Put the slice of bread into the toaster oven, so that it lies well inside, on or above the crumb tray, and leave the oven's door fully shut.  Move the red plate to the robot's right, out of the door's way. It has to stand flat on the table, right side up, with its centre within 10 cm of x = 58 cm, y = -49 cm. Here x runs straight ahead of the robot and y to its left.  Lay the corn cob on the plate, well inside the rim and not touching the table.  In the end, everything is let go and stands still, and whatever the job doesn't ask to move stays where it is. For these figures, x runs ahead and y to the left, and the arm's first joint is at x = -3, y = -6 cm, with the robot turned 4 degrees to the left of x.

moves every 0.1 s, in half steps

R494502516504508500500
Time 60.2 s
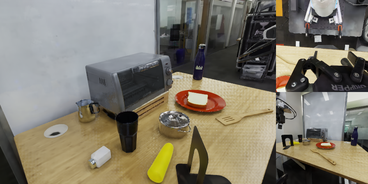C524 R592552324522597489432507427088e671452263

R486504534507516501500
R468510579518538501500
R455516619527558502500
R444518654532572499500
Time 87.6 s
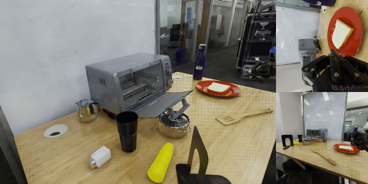C524 R648573461411534532533594491000e671481349

R500500500
hold
hold
R490492507510490483540
R478484514518478466540
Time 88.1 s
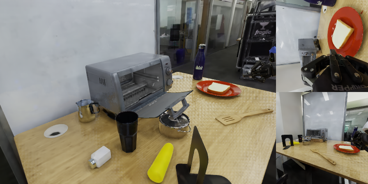C524 R647573461412535531535594494007e670481349

R466486521527466445540
R456488530531458430538
R453492533535454424529
R456496534536454421520
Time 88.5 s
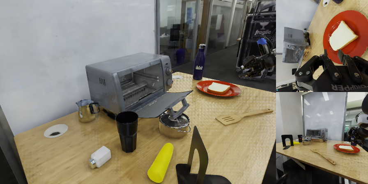C524 R640571465421557522560578517042e662477349

R462500534539452423512
R468500531539452423500
R470500532539452423500
R470498532539452423500
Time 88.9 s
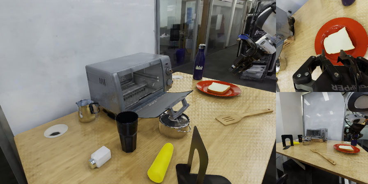C524 R633571469442580519577545546050e651474348

R470496532538454425500
R469496529537454428500
R480498519528464443500
R489498511522472456500
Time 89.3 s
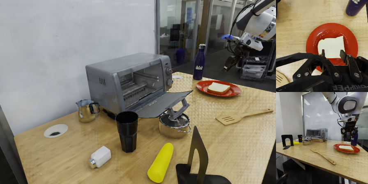C524 R626570474466591524574510567050e642472346

R503498503512484473500
R514496498506490484500
R517496495504494489500
R515494496503496492500
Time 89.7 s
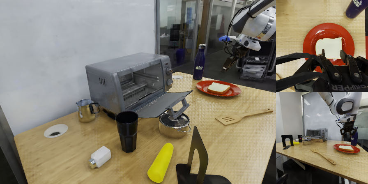C524 R627571475471592526571502570050e640472346

R511494495501498493500
R507494495501498493500
R503496497
R500498496
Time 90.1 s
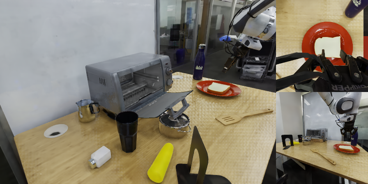C524 R628570475473593526570500571050e640471345

hold
hold
hold
hold
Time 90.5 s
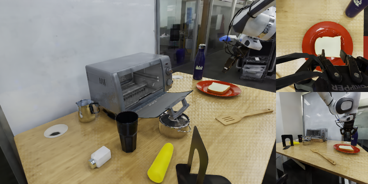C524 R628570474474593526570499571050e639471345

hold
hold
hold
R491506508
R483514516
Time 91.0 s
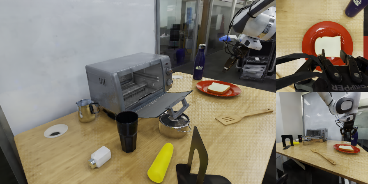C524 R627570474474593526571500571050e639471345

R463536535500498500500
R445556554500496500500
R428576576
R420588593501494502500
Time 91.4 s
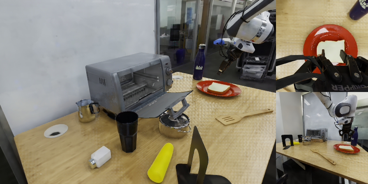C524 R620576477474593525569500572050e636476349

R422594598
R427594599
R446590582501496502500
R462584564
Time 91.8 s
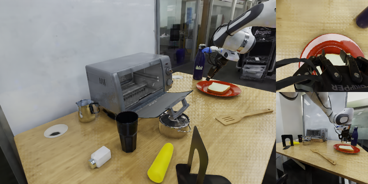C524 R610588486474593525568500573050e633489357

R481578543
R495570528
R499554522
R500540520
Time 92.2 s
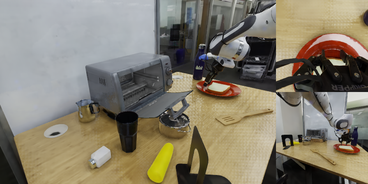C524 R610597488475594524568500573050e632497360

R504524515
R508514509502498506500
R517510499502498506500
R525510487502496506500
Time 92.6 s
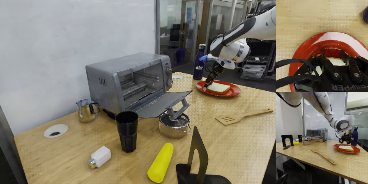C524 R612599488475594525569499573050e632497361

R532508473501496506500
R534504462501496506500
R536496452501496508500
R536492447499496509500
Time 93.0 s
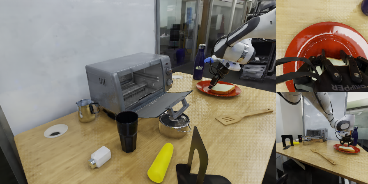C524 R618600485477594525568497573050e634494360

R537492443499496509500
R536492441499496509500
R536492441499496509500
R536492441499498509500
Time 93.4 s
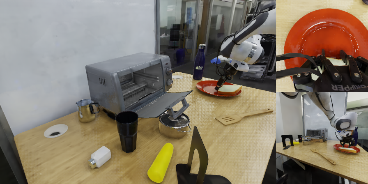C524 R626600479476594525568498573050e637487357

R537492443501498508500
R535492444501498508500
R525494452501496508500
R517494462501496508500
